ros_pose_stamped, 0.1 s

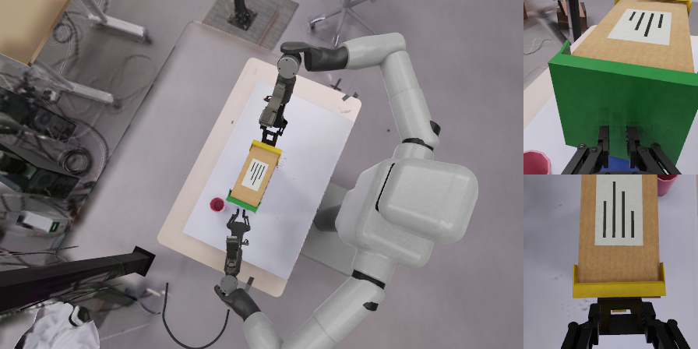R 418 -116 306, -4 57 -82, 100 6 0, 36. L 408 170 168, 29 -94 -17, -95 -30 0, 16. Camera 313 192 1240, 8 -17 -98, -91 -42 0
right_pose: {position: {x: 0.4184, y: -0.1158, z: 0.3062}, orientation: {x: -0.654, y: -0.694, z: -0.206, w: 0.220}}
right_gripper: {position: 0.0365}
left_pose: {position: {x: 0.4083, y: 0.1700, z: 0.1676}, orientation: {x: 0.616, y: -0.455, z: 0.518, w: 0.380}}
left_gripper: {position: 0.0155}

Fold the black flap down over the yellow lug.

right_pose: {position: {x: 0.4186, y: -0.1113, z: 0.2945}, orientation: {x: -0.654, y: -0.695, z: -0.206, w: 0.217}}
right_gripper: {position: 0.0371}
left_pose: {position: {x: 0.4084, y: 0.1699, z: 0.1677}, orientation: {x: 0.616, y: -0.455, z: 0.518, w: 0.380}}
left_gripper: {position: 0.0162}
